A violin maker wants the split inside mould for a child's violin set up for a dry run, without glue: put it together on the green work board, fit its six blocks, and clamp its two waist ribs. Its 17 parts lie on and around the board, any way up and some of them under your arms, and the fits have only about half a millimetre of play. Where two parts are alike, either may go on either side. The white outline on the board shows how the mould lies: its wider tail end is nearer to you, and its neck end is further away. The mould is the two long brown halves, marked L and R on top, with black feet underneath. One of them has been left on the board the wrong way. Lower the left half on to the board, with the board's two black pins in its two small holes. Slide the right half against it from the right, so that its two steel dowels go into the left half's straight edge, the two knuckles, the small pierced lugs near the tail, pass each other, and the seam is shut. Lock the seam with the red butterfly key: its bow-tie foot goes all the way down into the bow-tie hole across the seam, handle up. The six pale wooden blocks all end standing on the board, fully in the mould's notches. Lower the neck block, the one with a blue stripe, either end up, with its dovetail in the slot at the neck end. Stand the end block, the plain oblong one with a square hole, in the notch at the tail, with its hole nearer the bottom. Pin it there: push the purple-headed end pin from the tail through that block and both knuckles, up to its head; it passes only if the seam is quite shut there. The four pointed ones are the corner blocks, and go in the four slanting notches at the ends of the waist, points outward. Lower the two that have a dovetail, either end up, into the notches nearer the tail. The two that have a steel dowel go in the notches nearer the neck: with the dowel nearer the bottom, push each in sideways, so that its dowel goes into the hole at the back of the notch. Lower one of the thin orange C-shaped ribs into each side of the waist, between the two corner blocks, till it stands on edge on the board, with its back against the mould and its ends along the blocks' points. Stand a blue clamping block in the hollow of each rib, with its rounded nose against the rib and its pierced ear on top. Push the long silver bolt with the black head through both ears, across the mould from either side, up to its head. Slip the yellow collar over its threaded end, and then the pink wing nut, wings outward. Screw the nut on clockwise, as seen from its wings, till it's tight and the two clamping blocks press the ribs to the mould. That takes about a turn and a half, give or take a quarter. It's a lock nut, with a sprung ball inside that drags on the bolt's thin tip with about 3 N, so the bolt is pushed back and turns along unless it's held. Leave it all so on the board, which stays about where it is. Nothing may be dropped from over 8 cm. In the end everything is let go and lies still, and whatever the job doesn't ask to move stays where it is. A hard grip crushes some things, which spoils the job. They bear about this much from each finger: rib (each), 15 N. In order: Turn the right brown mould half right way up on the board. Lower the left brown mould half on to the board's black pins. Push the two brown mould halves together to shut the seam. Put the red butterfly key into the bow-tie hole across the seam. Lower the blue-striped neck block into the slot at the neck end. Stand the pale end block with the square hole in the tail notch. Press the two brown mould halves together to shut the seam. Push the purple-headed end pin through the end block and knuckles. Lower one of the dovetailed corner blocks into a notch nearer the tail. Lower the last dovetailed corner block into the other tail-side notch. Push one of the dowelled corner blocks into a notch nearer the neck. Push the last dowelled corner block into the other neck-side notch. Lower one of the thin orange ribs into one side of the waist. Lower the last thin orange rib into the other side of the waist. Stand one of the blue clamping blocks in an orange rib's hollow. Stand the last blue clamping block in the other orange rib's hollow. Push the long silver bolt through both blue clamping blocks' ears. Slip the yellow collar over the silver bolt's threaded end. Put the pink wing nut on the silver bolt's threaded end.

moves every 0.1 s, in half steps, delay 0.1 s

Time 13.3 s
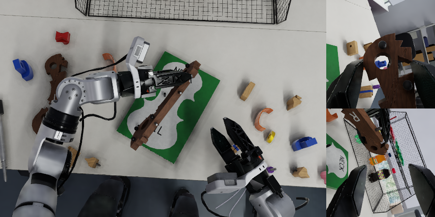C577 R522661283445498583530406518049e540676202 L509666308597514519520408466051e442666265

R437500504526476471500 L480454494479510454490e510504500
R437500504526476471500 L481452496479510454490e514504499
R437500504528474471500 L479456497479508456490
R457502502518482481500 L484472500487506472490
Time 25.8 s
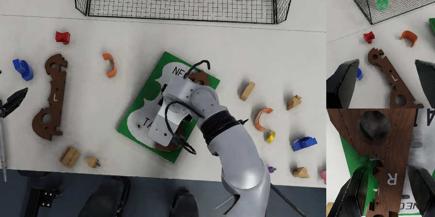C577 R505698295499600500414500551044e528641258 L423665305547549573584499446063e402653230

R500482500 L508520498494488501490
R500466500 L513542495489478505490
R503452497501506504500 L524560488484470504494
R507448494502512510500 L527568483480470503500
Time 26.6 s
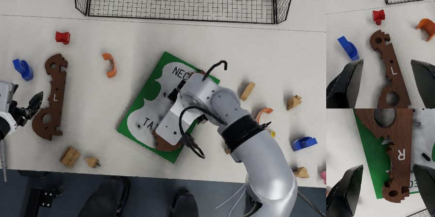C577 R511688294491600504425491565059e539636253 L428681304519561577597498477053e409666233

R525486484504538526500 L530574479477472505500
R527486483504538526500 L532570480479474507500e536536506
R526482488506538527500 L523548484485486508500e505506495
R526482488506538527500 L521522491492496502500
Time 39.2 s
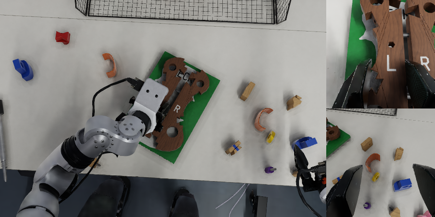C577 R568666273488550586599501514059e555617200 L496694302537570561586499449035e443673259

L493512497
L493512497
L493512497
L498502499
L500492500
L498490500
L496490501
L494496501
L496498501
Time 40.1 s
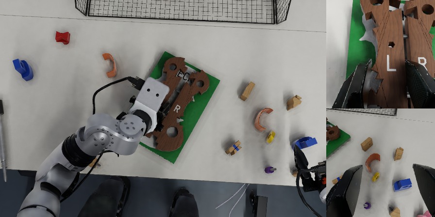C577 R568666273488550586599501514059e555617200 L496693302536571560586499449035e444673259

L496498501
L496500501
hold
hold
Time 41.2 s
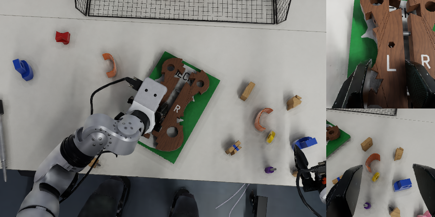C577 R568666273488550586599501514059e555617200 L495694302536572560587499450035e443673259

L499508502
L498510500
L498512500
L498510500
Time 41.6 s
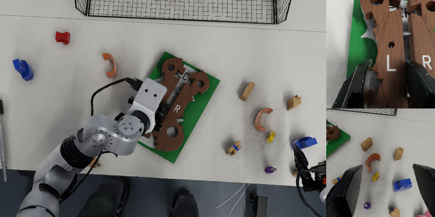C577 R568666273488550586599501514059e555617200 L495694302536571560587498450035e443674258

L498508500
L496508499
L496508499
L496506501
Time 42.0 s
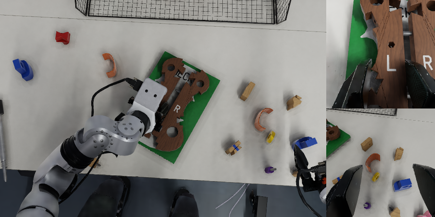C577 R568666273488550586599501514059e555617200 L496695303536571561587498450035e443674258

L498506499
L498506499
L498504499
L500504498
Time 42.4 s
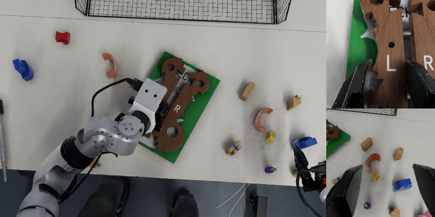C577 R568666273488550586599501514059e555617200 L496695303536571561587499450035e443674258

L500504498
L500504498
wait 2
L500506500
L500512500
L500514500
L500512500
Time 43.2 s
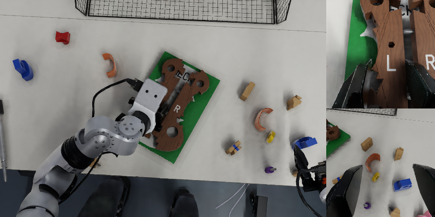C577 R568666273488550586599501514059e555617200 L496697303535571560587499450035e443674258

L500508500
L498506500
L500500500
hold
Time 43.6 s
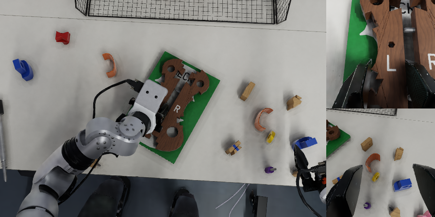C577 R568666273488550586599501514059e555617200 L496697303535571561587500450035e442674258

hold
hold
L502500500500500500514
L502500500500500500509
L502498500500500498506
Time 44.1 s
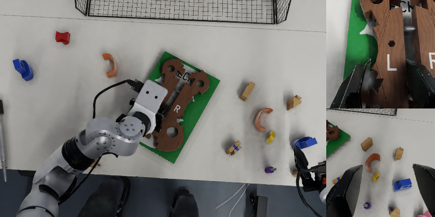C577 R568666273488550586599501514059e555617200 L496697302535571561587500450044e442674258

hold
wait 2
L497484495
L493472489
L492456492498500500500
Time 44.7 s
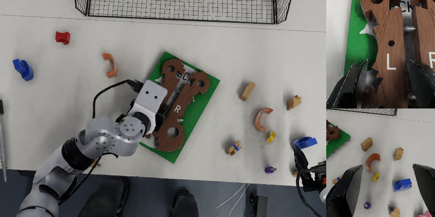C577 R568666273488550586599501514059e555617200 L495696301535572560587500450044e443674258

L494446501498498500500
L505452519487494507538
L510464535476488514538
L516484533465488516524
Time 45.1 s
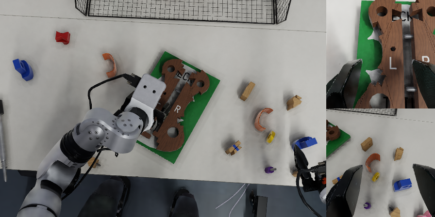C577 R568666273488550586599501514059e555617200 L495688304529576557588501453076e447669263

L520498522459492518506
L523510503459498518500
L524512490463502517500
L517512486474504512500
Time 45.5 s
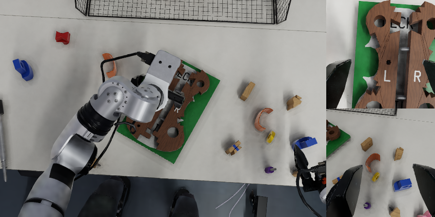C577 R568666273488550586599501514059e555617200 L499688306519590539589500455081e456658269

L511508487481504508500
L511506487487504505500
L515502486489506505500
L515500486491506504500
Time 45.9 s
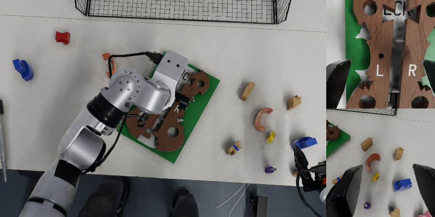C577 R568666273488550586599501514059e555617200 L500690304515595528588500453081e460653270

L513498487491506504500
L514498489491504504500
L511496493495504503500e522488497
L506496499e516494496
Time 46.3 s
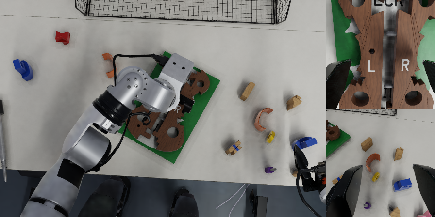C577 R568666273488550586599501514059e555617200 L502691301514597522587499451081e463651270

L499492506
L498492509
L499492506
L499492506
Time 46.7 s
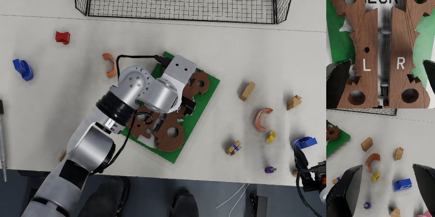C577 R568666273488550586599501514059e555617200 L502691301514597521587498450081e464650270

L501492506
L503494503
L503496503
hold
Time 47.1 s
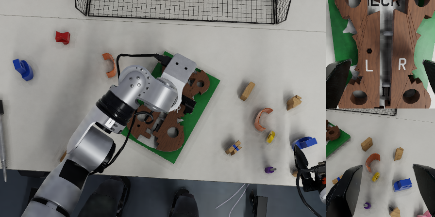C577 R568666273488550586599501514059e555617200 L502690301513597522587499450081e464650270

hold
L500514502
L501522504
L499526506
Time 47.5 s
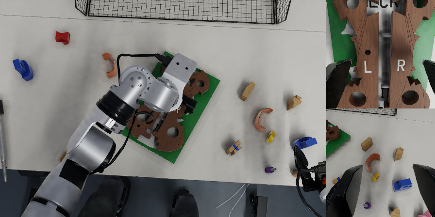C577 R568666273488550586599501514059e555617200 L503691302514596522586499450081e465650270

L497524505
L497516505
L495512505
L491514506
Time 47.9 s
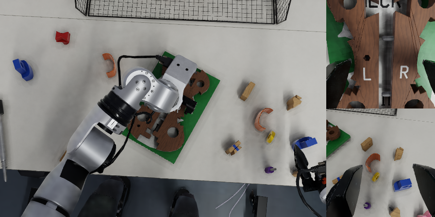C577 R568666273488550586599501514059e555617200 L503695302514596522586499450081e464650270

L489514507
L489516507
L493512504500498500463
L495510503500498502463
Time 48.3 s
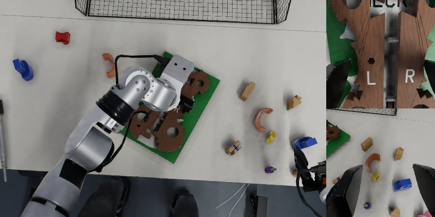C577 R568666273488550586599501514059e555617200 L502696303515596522586499450068e464650270

L494506501500498502475
L500504498500500500488
L500504498500500500488
L500504498498500499488
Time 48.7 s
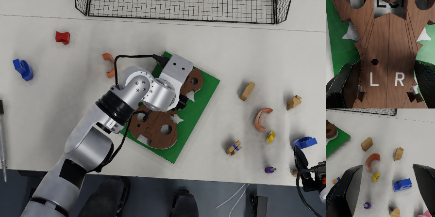C577 R568666273488550586599501514059e555617200 L501697304513596523587500450057e464650270

hold
L498504499
L500504498
hold
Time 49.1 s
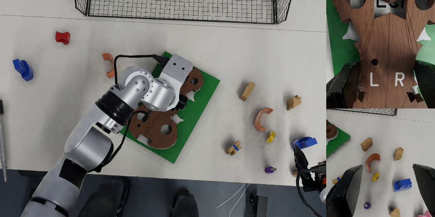C577 R568666273488550586599501514059e555617200 L501697304514596523587500450057e464650270

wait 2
L498504499
L498504499
L500502500
L500500500500500500490
L500500500502500500519
L500500500502500500519
L502498500500500498514
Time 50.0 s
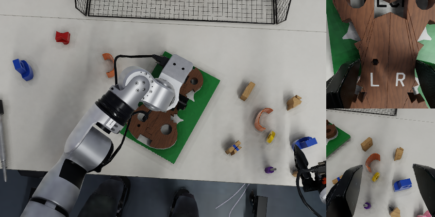C577 R568666273488550586599501514059e555617200 L501697304513596523587500450067e464650270

L504496499
hold
hold
hold
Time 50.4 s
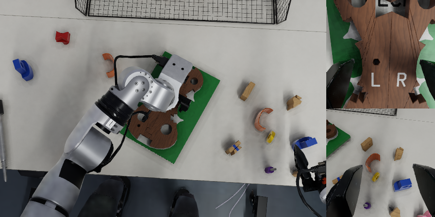C577 R568666273488550586599501514059e555617200 L501697304513596523587500450074e463651270

L498482499
L495466497
L488458511503494495500
L481460525506488488500
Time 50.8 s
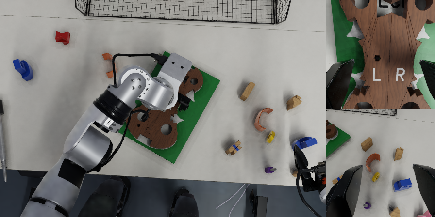C577 R568666273488550586599501514059e555617200 L500694304514596523587500451074e462651271

L466474547510482481473
L458490557513478478473
L459500555514480482484
L455500554515482486500
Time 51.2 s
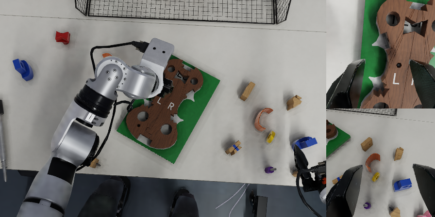C577 R568666273488550586599501514059e555617200 L493690313521593532592492462048e455651272

L449500555518482490500
L438502560519480492500
L437502554519482494500
L430502553519484494500
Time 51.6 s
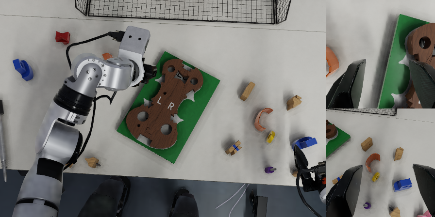C577 R568666273488550586599501514059e555617200 L484689323523587543595488472048e447653272

L429502549519484495500
L452500534514490499500
L451500528513490501500
L439500529513490501500
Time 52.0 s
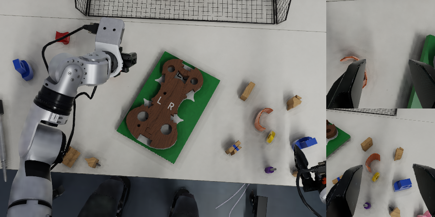C577 R568666273488550586599501514059e555617200 L475689329523583551597487478048e441654272

L418500537517486502500
L446500525513492503500
L445498521511492504500
L435498519512492506500
